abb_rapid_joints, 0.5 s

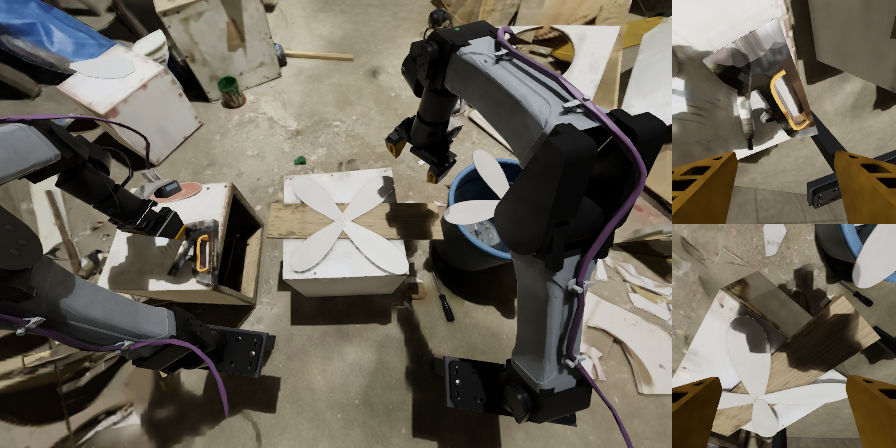R joints 22 137 128 -84 -3 62, 419 -103 127, -6 3 -100, -65 -76 2, 85. L joints 39 106 72 -73 7 47, 214 427 106, -15 -26 -95, -10 -95 28, 68. Camera 59 0 600, 39 11 -92, 12 -99 -6
T_ROB_R: MoveAbsJ [22.0,137.2,128.4,-83.6,-2.7,62.2], vmax, fine, tool0;
T_ROB_R: g_MoveTo 85.3;
T_ROB_L: MoveAbsJ [38.7,105.6,71.9,-72.9,6.5,46.5], vmax, fine, tool0;
T_ROB_L: g_MoveTo 67.5;

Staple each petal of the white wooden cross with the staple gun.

T_ROB_R: g_MoveTo 86.4;
T_ROB_L: MoveAbsJ [38.6,103.3,74.1,-73.9,8.6,46.4], vmax, fine, tool0;
T_ROB_L: g_MoveTo 67.0;
